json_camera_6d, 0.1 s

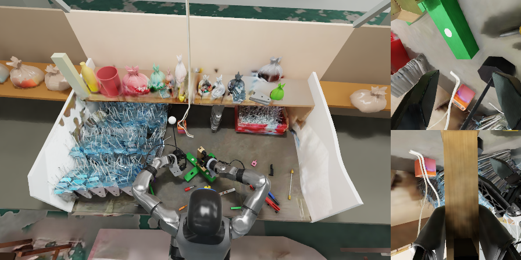R 24 146 1084, -60 -26 76, -73 56 -39, 26. L -80 157 1147, 47 1 88, -81 40 42, 57. Camera 1120, 1 -56 -83
{"right": {"position": [0.024, 0.146, 1.084], "rotation": [0.323, 0.789, 0.523, -0.730, 0.559, -0.393], "gripper": 0.026}, "left": {"position": [-0.080, 0.157, 1.147], "rotation": [0.353, 0.915, -0.195, -0.811, 0.403, 0.425], "gripper": 0.057}}

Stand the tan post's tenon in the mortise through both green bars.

{"right": {"position": [0.020, 0.136, 1.079], "rotation": [0.288, 0.776, 0.561, -0.732, 0.556, -0.393], "gripper": 0.000}, "left": {"position": [-0.080, 0.157, 1.147], "rotation": [0.353, 0.915, -0.194, -0.811, 0.403, 0.425], "gripper": 0.058}}
